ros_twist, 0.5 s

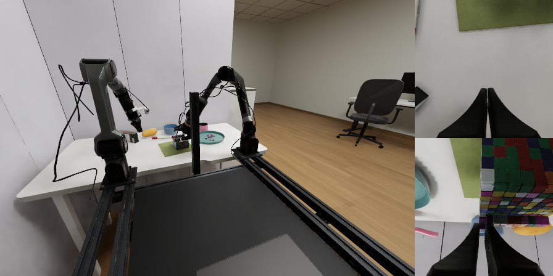R 303 -41 85, 71 8 -70, -12 99 0, 6. L 314 217 134, 0 -26 -97, -100 -6 2, 0. Camera -613 165 442, 85 -34 -39, -37 -93 0

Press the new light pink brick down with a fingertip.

right_twist: {linear: {x: -0.006, y: 0.000, z: 0.009}, angular: {x: 0.00, y: 0.00, z: 0.00}}
right_gripper: {position: 0.021}
left_twist: {linear: {x: 0.000, y: 0.000, z: 0.000}, angular: {x: 0.00, y: 0.00, z: 0.00}}
left_gripper: {position: 0.000}
